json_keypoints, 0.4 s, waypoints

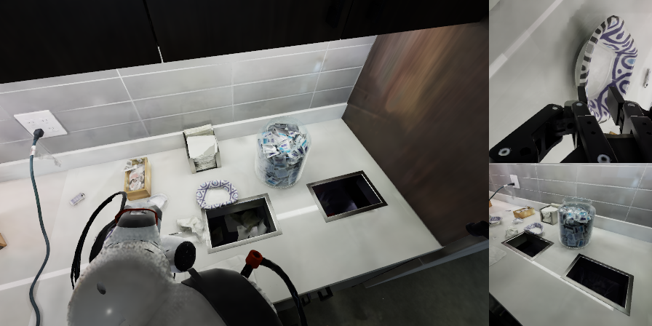R 461 321 61, 40 64 -66, 37 55 75, 27. Camera 143 -2 855, 60 -13 -79, -20 -98 0
{"arm": {"points": [413.1, 244.7, 140.4, 452.0, 308.2, 43.5, 469.1, 333.9, 78.5]}}

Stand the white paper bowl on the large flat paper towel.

{"arm": {"points": [416.9, 243.4, 104.5, 461.5, 314.5, 15.6, 476.2, 337.8, 54.2]}}
